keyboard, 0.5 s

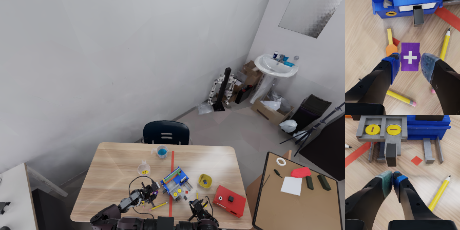R 125 1163 271, -54 47 69, 79 -1 62, 0. L -107 1143 322, 44 83 33, 54 5 -84, 25. Camera 1238, 1 74 67, 100 -1 0

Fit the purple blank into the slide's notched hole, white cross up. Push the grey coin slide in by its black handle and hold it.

R> a1 L> d38 r14 w17 k8 q6 j7 x25
